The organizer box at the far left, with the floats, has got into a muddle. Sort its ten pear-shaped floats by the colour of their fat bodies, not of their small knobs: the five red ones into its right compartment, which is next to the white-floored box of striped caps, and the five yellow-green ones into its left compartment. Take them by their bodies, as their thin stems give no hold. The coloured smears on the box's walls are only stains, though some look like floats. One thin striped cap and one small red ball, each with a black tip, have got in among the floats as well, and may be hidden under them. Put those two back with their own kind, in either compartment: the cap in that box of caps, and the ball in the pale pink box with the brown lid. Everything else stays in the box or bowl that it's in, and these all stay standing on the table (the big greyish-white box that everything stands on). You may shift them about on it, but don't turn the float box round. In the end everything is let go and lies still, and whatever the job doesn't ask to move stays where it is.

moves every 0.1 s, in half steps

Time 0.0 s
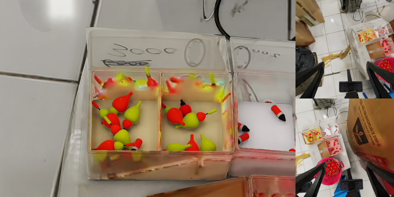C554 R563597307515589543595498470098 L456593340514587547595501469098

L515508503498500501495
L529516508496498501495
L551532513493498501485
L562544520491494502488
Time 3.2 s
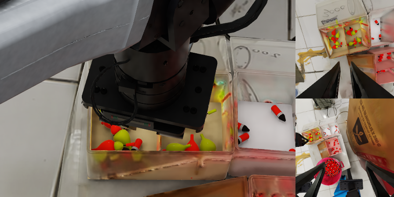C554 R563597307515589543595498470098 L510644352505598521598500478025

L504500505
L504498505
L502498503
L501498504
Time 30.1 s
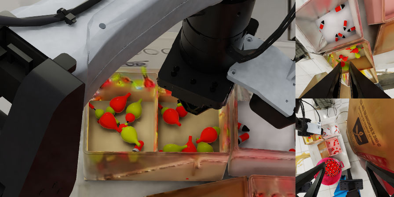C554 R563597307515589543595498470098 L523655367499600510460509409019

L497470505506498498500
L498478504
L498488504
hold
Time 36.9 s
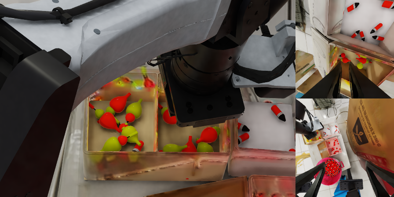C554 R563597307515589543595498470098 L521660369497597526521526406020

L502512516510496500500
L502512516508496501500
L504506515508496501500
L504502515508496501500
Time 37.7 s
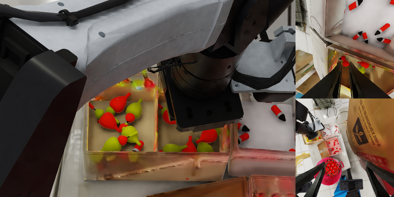C554 R563597307515589543595498470098 L521663370496596528522528406020

L502496509506498501500
L502496506
L502496503
L503498500
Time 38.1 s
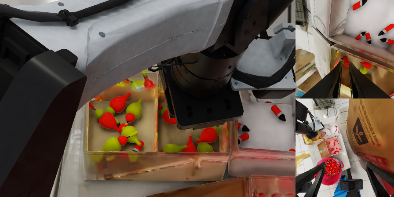C554 R563597307515589543595498470098 L521663371496595529523530407020

hold
hold
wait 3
L500500500498506501500
L498502501498510501500
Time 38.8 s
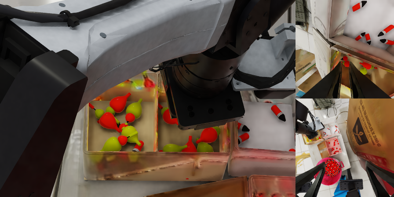C554 R563597307515589543595498470098 L521663371496595530522530407020

L500502503496516501500
L500502503494520502500
L500502503494522502500
L501502502494522502500
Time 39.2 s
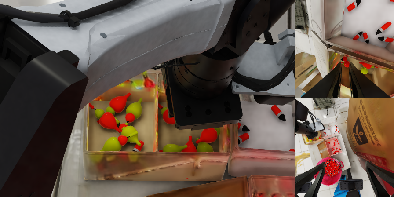C554 R563597307515589543595498470098 L521663371496596529514529406020

L502500503493522501500
L501500504493522501500
L499498506494522499500
L499498506494520499500
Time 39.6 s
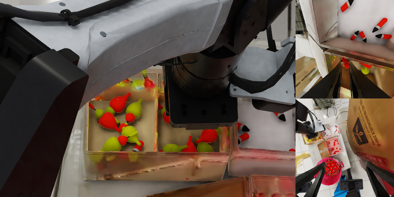C554 R563597307515589543595498470098 L521664371498596527506527404020

L499498506494518499500
L501498507494518499500
L502498506496514498500
L501496504496510498500
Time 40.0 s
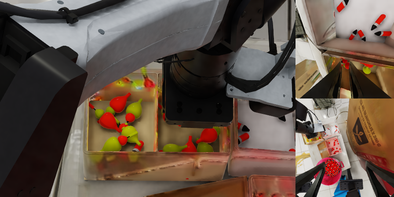C554 R563597307515589543595498470098 L521664372499596526499526404020

L501496504496506498500
L501496504496504498500
L501496504
L498496501
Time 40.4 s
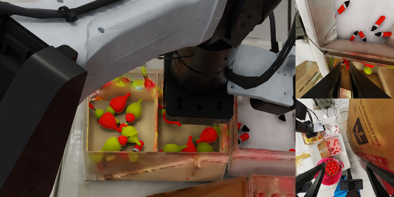C554 R563597307515589543595498470098 L522664372500597526498526403019

hold
hold
hold
hold
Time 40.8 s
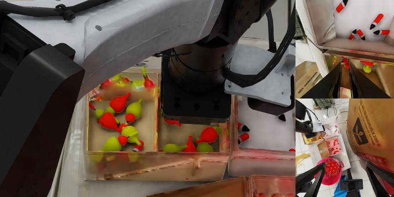C554 R563597307515589543595498470098 L521664372500597524497524403019

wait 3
L501498502502496499500
L501500502502492499500
L501500502502488499500
L501498502503486500500
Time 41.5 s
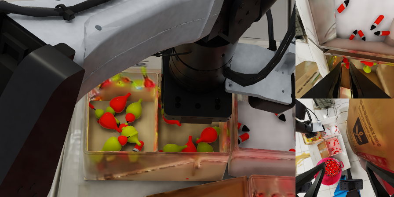C554 R563597307515589543595498470098 L522664372500597524500524403019

L500500503503484500500
L497502502503482500500
L494504502503482500500
L496504501504482502500
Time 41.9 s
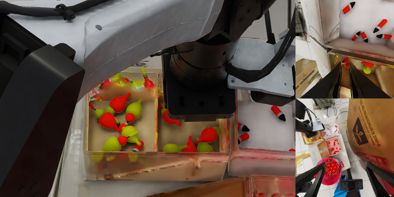C554 R563597307515589543595498470098 L522663372500597525506525403019

L496502501502482503500
L496502501502482503500
L497502500502486503500
L498502497502490503500
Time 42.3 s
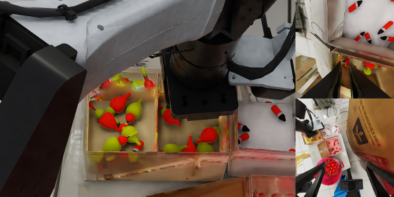C554 R563597307515589543595498470098 L521663373499597525512525404019

L499502496502494503500
L500502497502496503500
L500502497
L500502497
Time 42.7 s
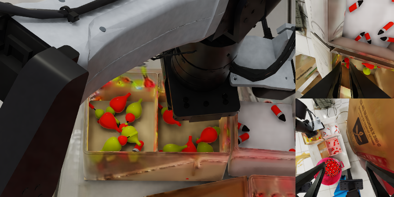C554 R563597307515589543595498470098 L521663373498596526514526404019

L499504498
L497504500
L496504498
L497504500
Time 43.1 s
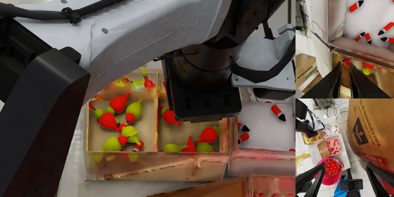C554 R563597307515589543595498470098 L521663373497596527514527405019

L497504500
L499504498
L499504498
L499504498498506501500
L499506498499512498500
L497506500499518498500
L498500501499522496500
L508486507502526493500
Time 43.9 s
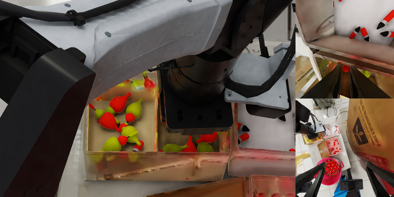C554 R563597307515589543595498470098 L520667371496597525507525403019

L511478511503528490500
L510482510501528489500
L510486510500528487500
L509492508501522489500
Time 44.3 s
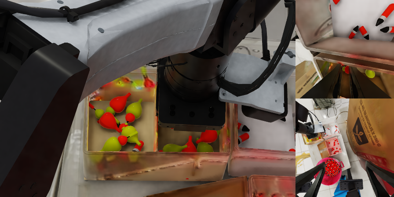C554 R563597307515589543595498470098 L520668373500597525497525403019

L511498507500516490500
L510500503498512491500
L510496500499508493500
L507500502498506494500
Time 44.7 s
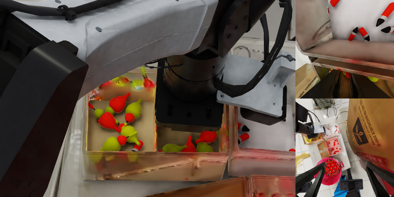C554 R563597307515589543595498470098 L521669373502597525493525403019

L507504505501504494500
L505506506501504494500
L505508506499504496500
L505508506499504496500
L505508506501504494500
L505508506501504494500
L505508506499504496500
L505508506499504496495
L505508506499502496495
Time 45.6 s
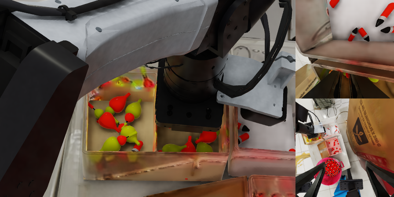C554 R563597307515589543595498470098 L521669373503597525492525403016

L505508506499502496493
L504506505499502496494
L502506503500500497495
L502506503500500497495
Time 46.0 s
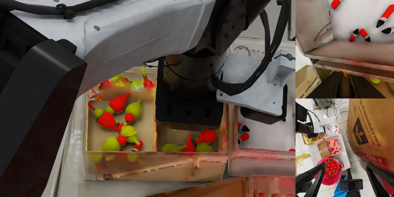C554 R563597307515589543595498470098 L521669373505597525492525403013

L501506502499500498495
L501506502500500500506
L501506502
L501506502
